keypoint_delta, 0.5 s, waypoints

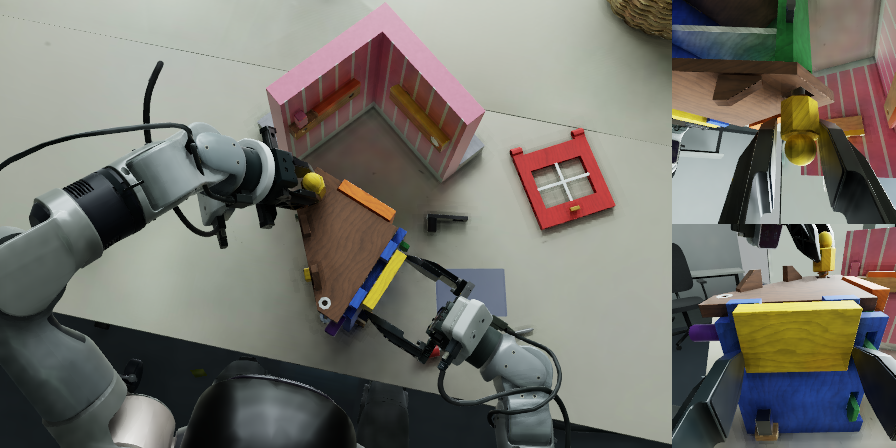R 61 817 137, -83 -2 55, 55 2 84, 71. L -30 760 243, 57 81 12, -23 2 97, 25. Camera 936, 0 97 25, 100 0 0

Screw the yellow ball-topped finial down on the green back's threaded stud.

R500499500522503533478501466 L503500530510502420482503469
